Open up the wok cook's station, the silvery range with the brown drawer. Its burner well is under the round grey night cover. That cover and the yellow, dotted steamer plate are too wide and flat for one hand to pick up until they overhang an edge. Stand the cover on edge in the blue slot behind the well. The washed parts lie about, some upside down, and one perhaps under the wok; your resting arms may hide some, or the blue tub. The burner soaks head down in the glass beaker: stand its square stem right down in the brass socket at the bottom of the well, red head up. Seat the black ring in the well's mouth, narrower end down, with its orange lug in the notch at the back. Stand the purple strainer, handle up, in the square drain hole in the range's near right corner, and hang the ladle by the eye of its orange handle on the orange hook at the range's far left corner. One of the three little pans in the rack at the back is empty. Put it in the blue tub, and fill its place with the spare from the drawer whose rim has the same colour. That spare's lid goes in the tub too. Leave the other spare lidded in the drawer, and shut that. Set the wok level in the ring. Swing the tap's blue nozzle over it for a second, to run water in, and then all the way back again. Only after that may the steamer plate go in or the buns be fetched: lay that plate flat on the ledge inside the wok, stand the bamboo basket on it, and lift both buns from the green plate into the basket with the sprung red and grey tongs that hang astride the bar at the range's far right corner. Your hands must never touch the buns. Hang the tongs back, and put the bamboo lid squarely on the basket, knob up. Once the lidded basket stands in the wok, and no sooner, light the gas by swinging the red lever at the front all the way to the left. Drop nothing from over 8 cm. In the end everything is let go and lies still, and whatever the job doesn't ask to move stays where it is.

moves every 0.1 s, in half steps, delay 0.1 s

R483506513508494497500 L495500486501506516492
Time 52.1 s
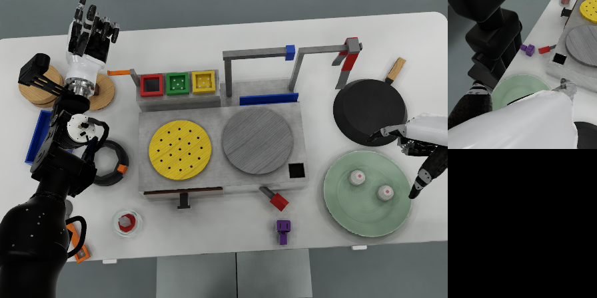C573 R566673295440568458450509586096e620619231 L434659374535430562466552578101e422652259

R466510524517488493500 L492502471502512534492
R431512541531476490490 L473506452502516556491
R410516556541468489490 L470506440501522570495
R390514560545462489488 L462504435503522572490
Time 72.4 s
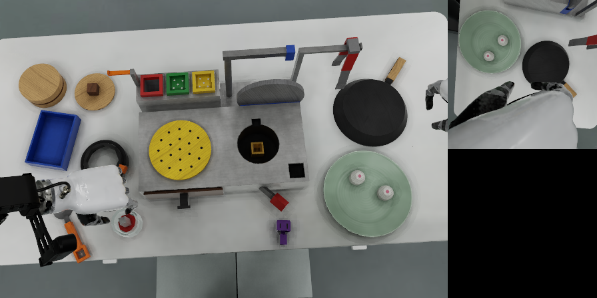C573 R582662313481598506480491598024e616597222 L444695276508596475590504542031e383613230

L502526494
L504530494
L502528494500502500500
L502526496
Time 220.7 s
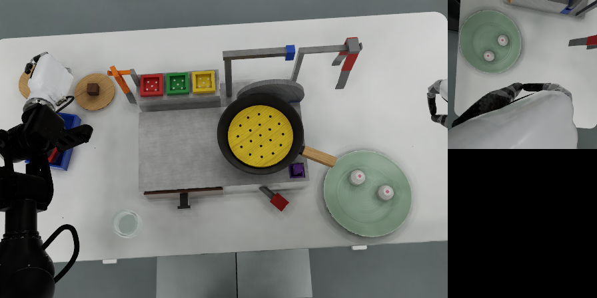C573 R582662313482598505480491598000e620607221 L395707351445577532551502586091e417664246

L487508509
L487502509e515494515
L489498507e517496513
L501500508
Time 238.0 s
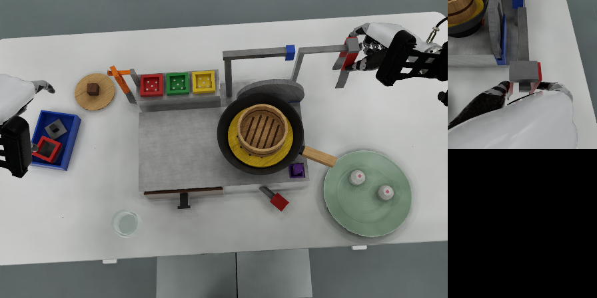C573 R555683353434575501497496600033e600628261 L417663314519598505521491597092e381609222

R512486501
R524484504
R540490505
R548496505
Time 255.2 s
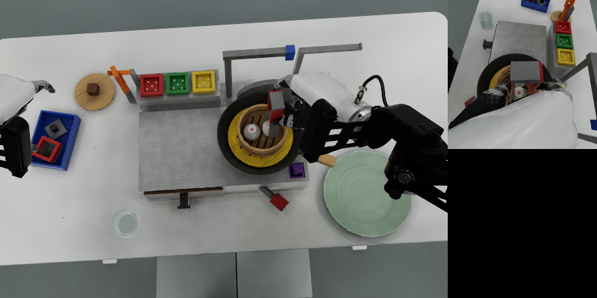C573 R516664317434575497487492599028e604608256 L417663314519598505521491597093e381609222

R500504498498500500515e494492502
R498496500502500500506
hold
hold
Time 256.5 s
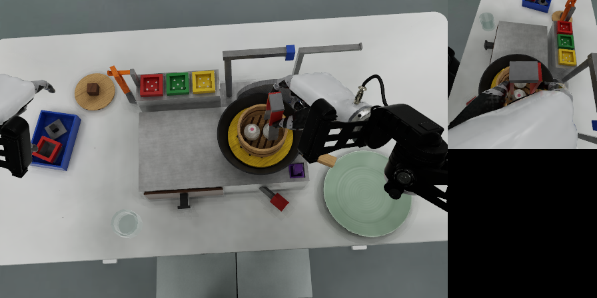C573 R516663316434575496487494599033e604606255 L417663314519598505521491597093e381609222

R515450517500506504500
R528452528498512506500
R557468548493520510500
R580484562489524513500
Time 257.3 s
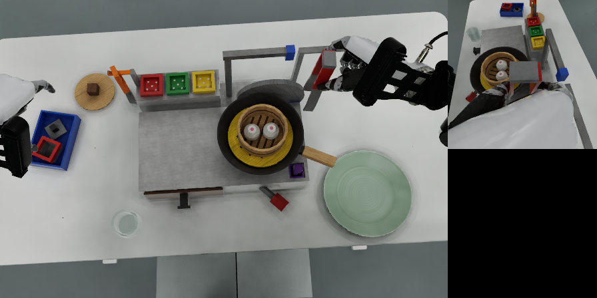C573 R540659332425566501509509599033e609607249 L417663314519598505521491597093e381609222

R599578525485512507500
R599582525489508507500
R592570538502500502500
R583560552512496495500
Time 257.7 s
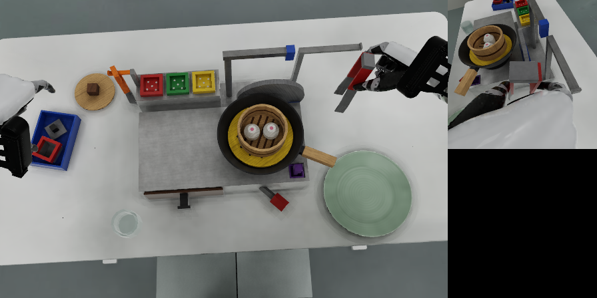C573 R557672337422563501512514598033e609612250 L417663314519598505521491597093e381609222

R551540568523484486500
R525528576530476476500
R496516558521478479500
R482516535511482483500
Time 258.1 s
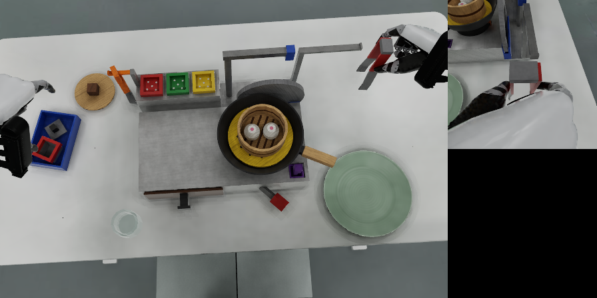C573 R568679352431572503500495600033e603620259 L417663314519598505521491597093e381609222

R485508515505490492500
R490500505
hold
hold
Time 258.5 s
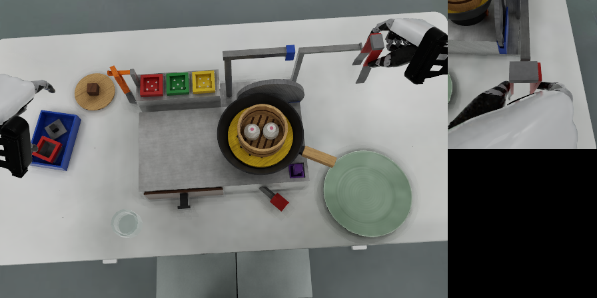C573 R566680354434575502495493600033e599622263 L417663314519598505521491597093e381609222

hold
R494498502498502500500
R486498501496504500500
R472496500
R464494499498502502500
R464496499
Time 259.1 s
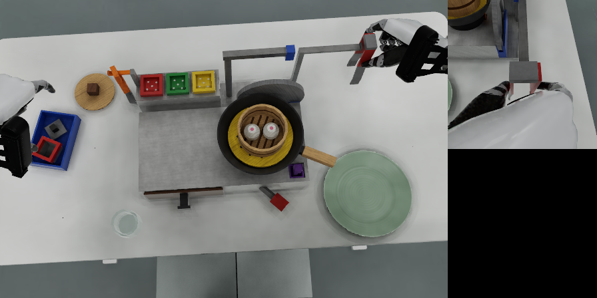C573 R561680354434575501497496600033e599621263 L417663314519598505521491597093e381609222

R464498499
R472506498
R480510499
R492512499
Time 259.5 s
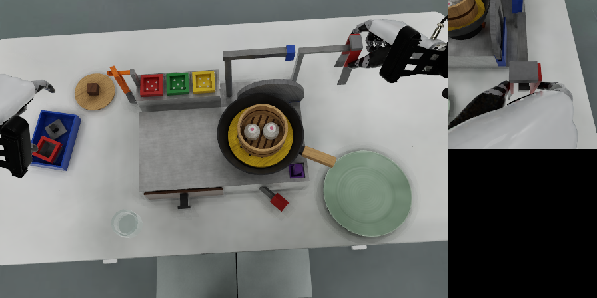C573 R556681354434575502497496600033e598620263 L417663314519598505521491597093e381609222

R496512500
R498508500500500500520
R500502500500500500520
R500500500500500500510
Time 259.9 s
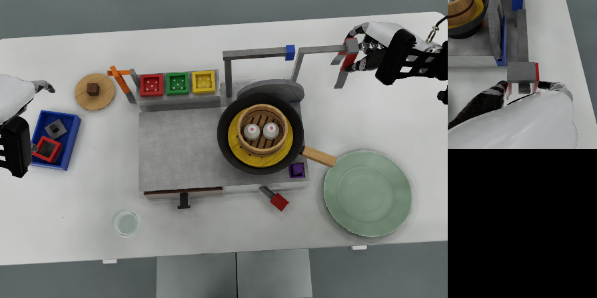C573 R555682354434575501497496600046e598621264 L417663314519598505521491597093e382609222

hold
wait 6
R502492500 L501520518500496498500
R506482498 L501538536498492496500
R514466501 L502566552494486494484
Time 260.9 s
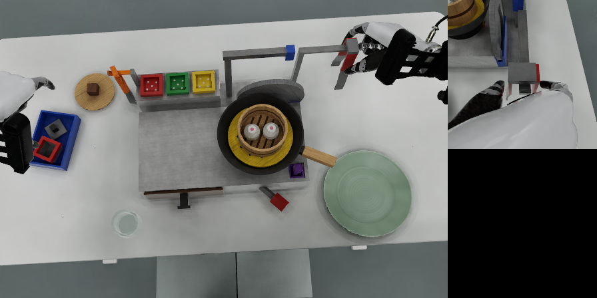C573 R555682353434575501497496600050e598621263 L417665317519598506518490598093e382611225

R520458501 L505578567497482492484
R530462500 L507586567497482490476
R538472499 L510586565495484490484
R554476480501500492500 L507584567495484490479
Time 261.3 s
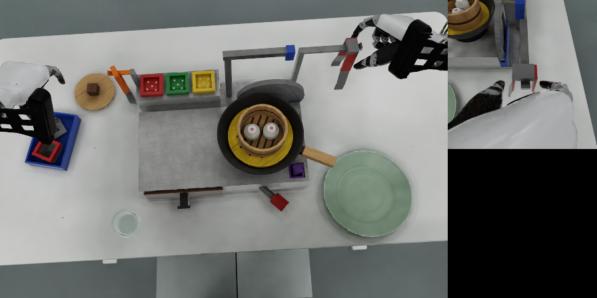C573 R559675353433575501497496600050e600617261 L416679331524597508505491599066e386619237

R563478460499500484500 L509582569497484490485
R565466436500498476500 L509586569497482490487
R562456416500494472500 L511590571495482490493
R555450406506492468500 L512570553497486492500
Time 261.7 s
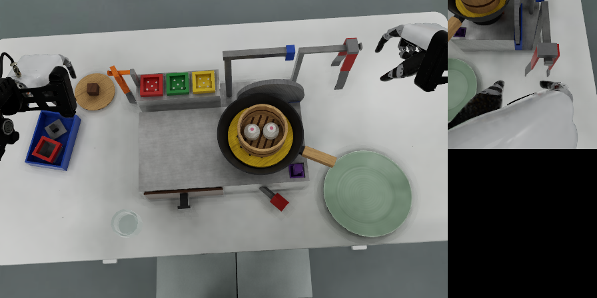C573 R569672342445583497493499600050e607610252 L415695345530595510491492599041e395629249

R551452399510492465500 L514548535498492494500
R543458399514490465500 L509524515
R541464405517490463500 L506510502
R531476428514494471500
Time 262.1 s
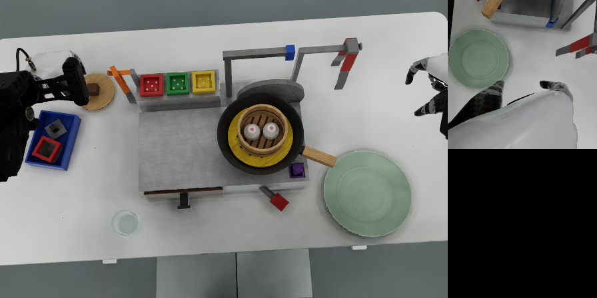C573 R579664319473596500482495598050e616603231 L417702352532594511486494599039e404635256

R521482453513496481500
R512490479507498490500
R505494492
hold
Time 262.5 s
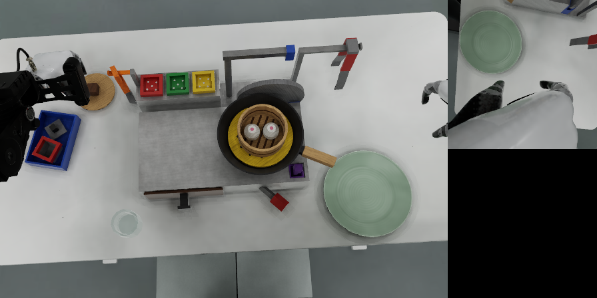C573 R582662313482598505480492598050e619604222 L417702352533594511486494599039e404635256

hold
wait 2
L502510500
L504518500
L508526499
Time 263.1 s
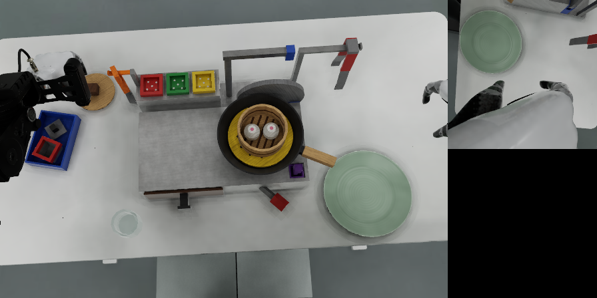C573 R582662313482598505480491598050e619604221 L417704352532594511485494599039e405636257

L508530499
L508530499498502500500
L506528500
L504518500
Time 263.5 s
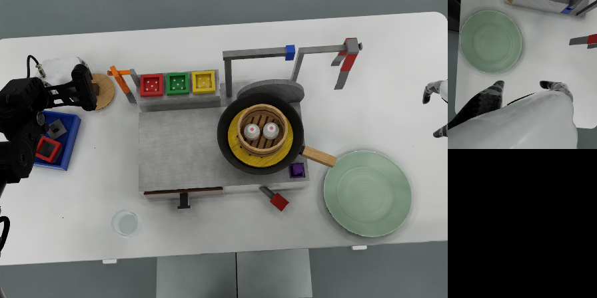C573 R582662313482598505480491598050e619604221 L419710352533594510486494599039e407639258

L502512500
L500506500500500500463
L500502500500500500463
L500500500500500500483
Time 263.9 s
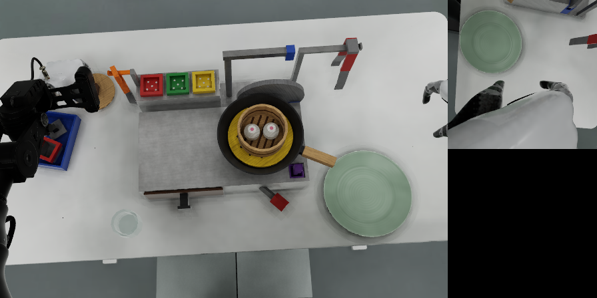C573 R582662313482598505480491598050e619604221 L419711352533594510486495599021e409640258

L500500500500500500483
L500500500500500500483
L500492500
L500482500
L498468502
L496458504
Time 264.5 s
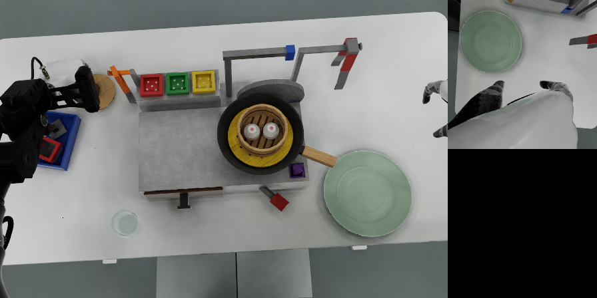C573 R582662313482598505480491598050e619604221 L420710351533594509486495599021e408639258

L498464504
L498474504
L498486502
L498492504
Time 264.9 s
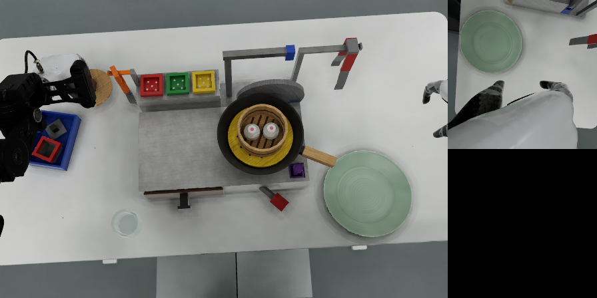C573 R582662313482598505480491598050e619604221 L419704351533594509486495599021e405636257

L498494502
L500494502
L500496502
L498496504
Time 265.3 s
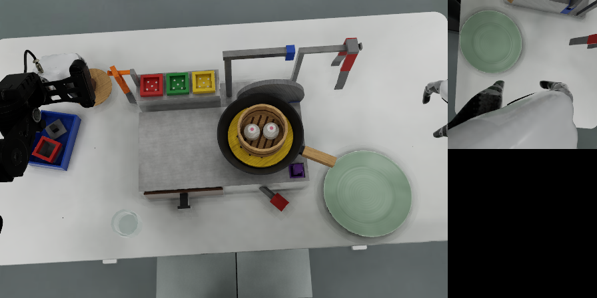C573 R582662313482598505480491598050e619604221 L419704351533594509486495599021e405636257

L498496502
hold
hold
hold
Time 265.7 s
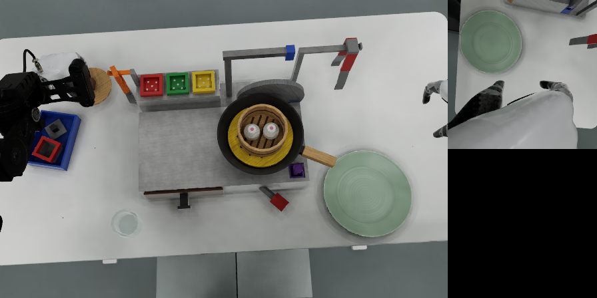C573 R582662313482598505480491598050e619604221 L419704352533594510486495599021e405635257

hold
L507476515502496494490
L514452529505492488490
L529420544511490481490
L541404551514490477490
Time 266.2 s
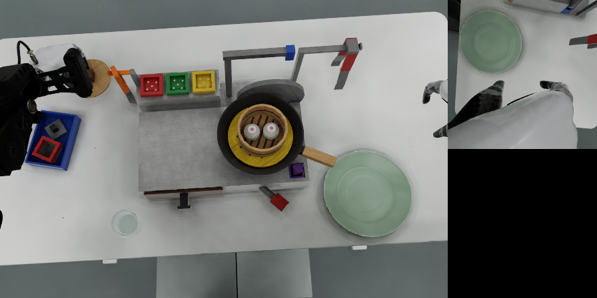C573 R582662313482598505480491598050e619604221 L422695357540591515480493598021e406633259

L553394550514494475490
L561392544512496475490
L572394535512502479490
L580398528511504481490
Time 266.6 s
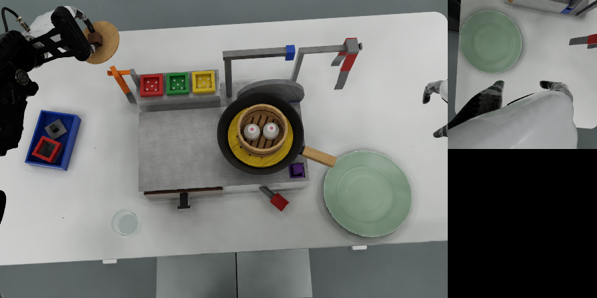C573 R582662313482598505480491598050e619604221 L431676365553582523475489596021e409629261

L591408516507508482490
L598414507505512484490
L607424493505516486490
L613432484503520490490
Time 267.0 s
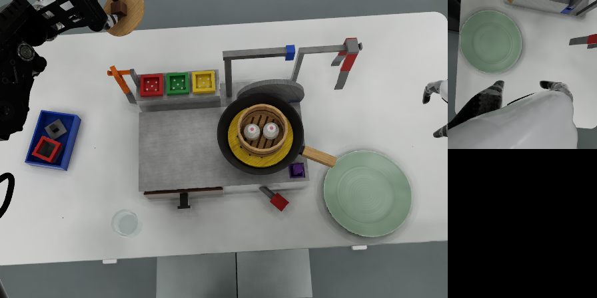C573 R582662313482598505480491598050e619604221 L449658367564573524479487597021e412623264

L616448470500522496490
L619458462500524498490
L618478450498526502490
L618488440498526506490
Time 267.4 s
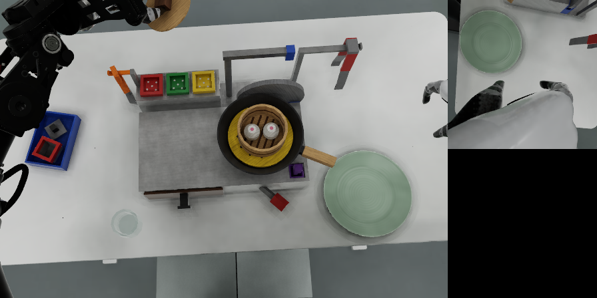C573 R582662313482598505480491598050e619604221 L472648361569571513493488599021e416620266

L613506428497528512490
L608520421499530516490
L594536416499530518490
L584542414501530520490
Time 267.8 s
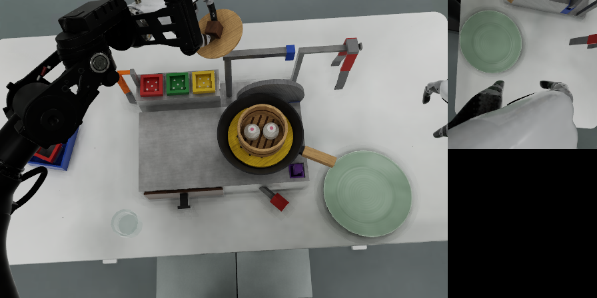C573 R582662313482598505480491598050e619604221 L496651344562578497517490598021e420618267

L573554409504530524490
L567562404506532528490
L555566404508532529490
L545566407512532527490
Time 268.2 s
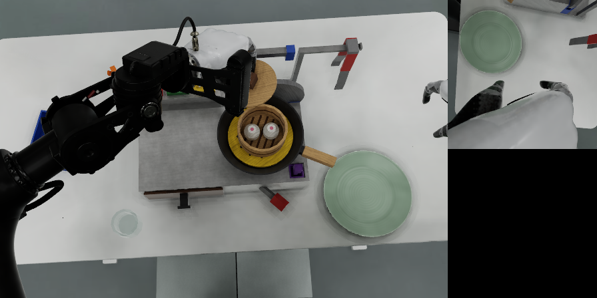C573 R582662313482598505480491598050e619604221 L508662328547588490536492593021e422618268

L529550430511522519490
L519534453505514512490
L508516478502508506490e506486500
L505506490e502486500
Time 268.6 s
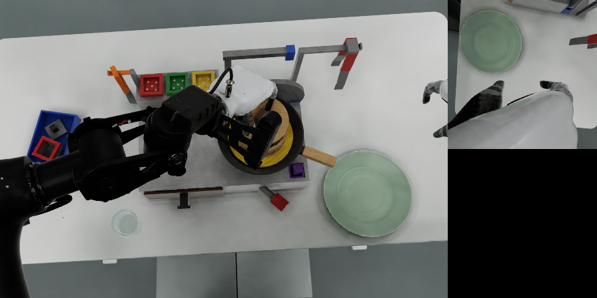C573 R582662313482598505480491598050e619604221 L513671316534593489550492586021e424619269

hold
hold
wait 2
L500506500
L498512500
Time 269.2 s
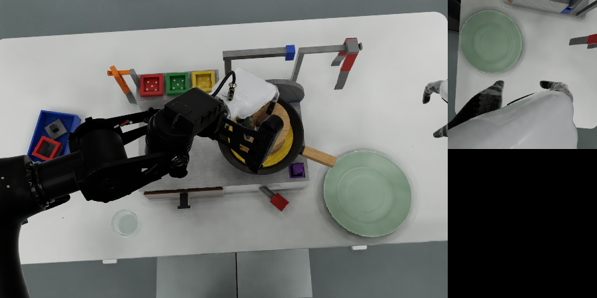C573 R582662313482598505480491598050e619604221 L513671315534594489551492586021e424617269

L498518500
L498522498
L500518498e502492500
L500514498e504486500
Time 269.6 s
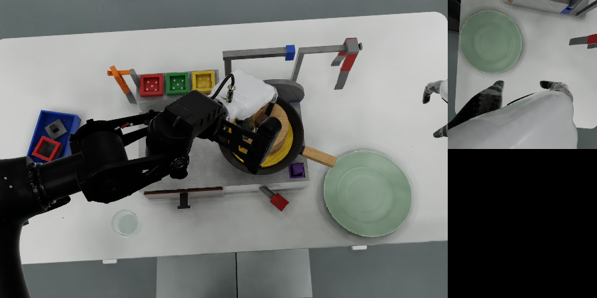C573 R582662313482598505480491598050e619604221 L513674316534594489550491586021e424618269

L500502500500500500516
L502500500500500500516
L500502500500500500512
L500502500
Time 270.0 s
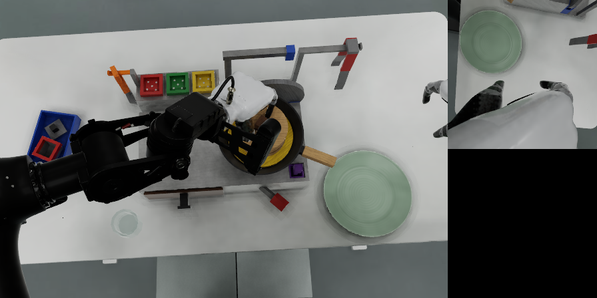C573 R582662313482598505480491598050e619604221 L513674316534593489550492586026e425617269

hold
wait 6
R493508489495512512500 L498490500
R485516479488522521500 L496480500
R469528460478532535506 L486462503
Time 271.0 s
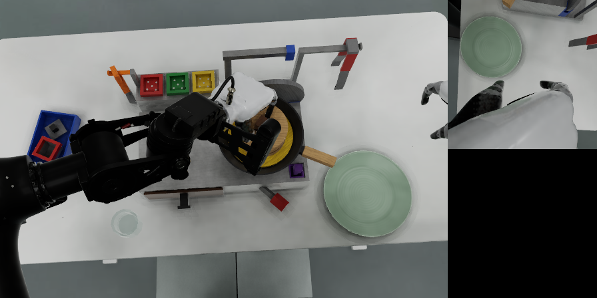C573 R580663311474597503489493599050e619604220 L513673315534593489551492586027e424615268

R454534447471540546506 L476454506
R440538438466542550511 L443460508504494502500e459458479
R430538435464540550510 L418472504504490504500e442458470
R420538434460538549513 L387480504504488506500
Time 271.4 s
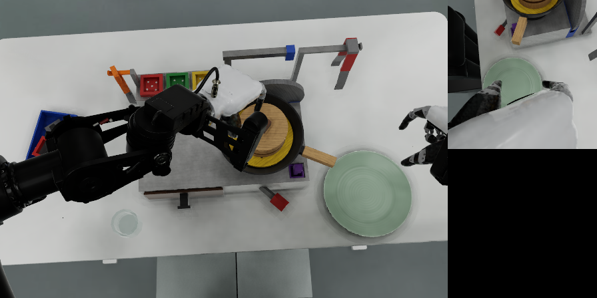C573 R569668301445583496514514598058e620605218 L505668315533594490549492587027e418611266

R418538436456536549511 L371486503504486506500
R416542436453536545515 L363492504504484506500
R414544438451536543512 L365494503504484506500
R412552442449534541514 L364494501504484506500
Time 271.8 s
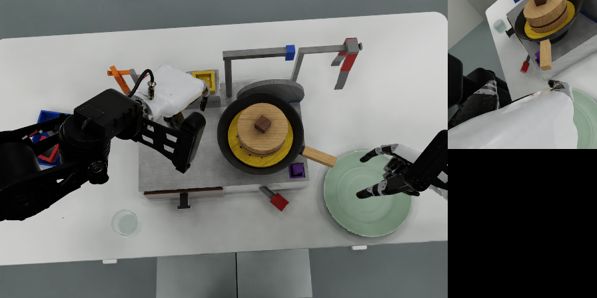C573 R550676288415552495530556578074e619606223 L477665315529596495541492591027e401606253

R409560448449534539511 L362492498504484506500
R404564461455526535509 L364494501504484506500
R402564473464520532505 L368494501502484506500
R425550485478512523500 L364494499502484506500
